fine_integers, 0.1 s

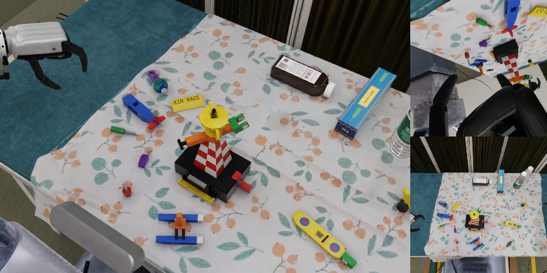R 554 -487 150, 36 60 -72, 86 -52 0, 66, tips -36 52 130, -37 135 138, -33 84 80, -50 84 71, -68 90 65. L 363 327 165, -12 -73 -67, 89 -38 25, 56, tips 47 52 130, 50 128 138, 39 83 80, 54 84 68, 70 91 59. Camera 9 -247 822, 48 32 -82, 55 -83 0
55379,-48741,15008,-22750,-12807,-9171,6623,-3573,5218,13035,-3661,13545,13791,-3316,8384,7952,-4977,8419,7129,-6766,8967,6452,36328,32651,16539,20785,12179,-6898,5601,4675,5246,13047,5024,12789,13827,3920,8309,7953,5393,8449,6844,6990,9131,5895

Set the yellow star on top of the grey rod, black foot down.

55323,-46528,12905,-22682,-12896,-9112,7351,-3576,5266,13036,-3662,13523,13789,-3315,8384,7951,-4979,8419,7135,-6765,8967,6451,36348,32632,16561,20794,12159,-6899,6035,4675,5247,13047,5027,12712,13812,3928,8307,7963,5394,8449,6845,6991,9131,5896
